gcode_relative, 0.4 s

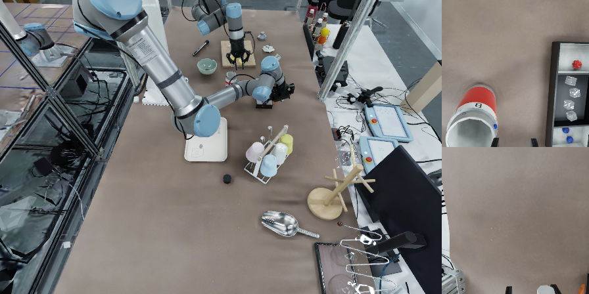R 719 -154 123, 45 24 -86, -88 0 -47, 44. L 459 20 188, 17 -14 -98, 98 0 17, 36. Camera 413 -1138 1000, -3 58 -81, 100 6 0

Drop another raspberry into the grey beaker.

T1 G91 G1 X0.0 Y0.0 Z0.0 A0.0 B0.0 C0.0 S43.9
T2 G91 G1 X11.1 Y2.9 Z-8.1 A0.0 B0.0 C0.0 S36.2
